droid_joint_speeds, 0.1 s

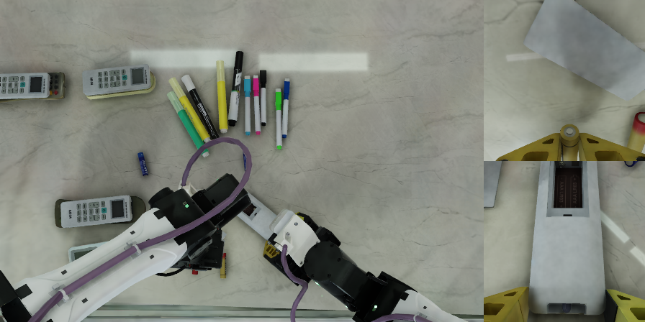R joints 56 84 13 30 3 4, 186 -58 13, 47 57 -67, 77 -64 0, 44. L joints -50 101 59 -54 7 -45, 150 88 24, -19 1 -98, -8 -100 1, 10. Camera 151 -1 847, 20 1 -98, 0 -100 -1

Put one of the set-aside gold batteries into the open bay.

[0.00, 0.00, 0.00, 0.00, 0.00, 0.00, 0.64, 0.00, 0.32, 0.64, -0.15, -0.32, -1.36, 0.95]
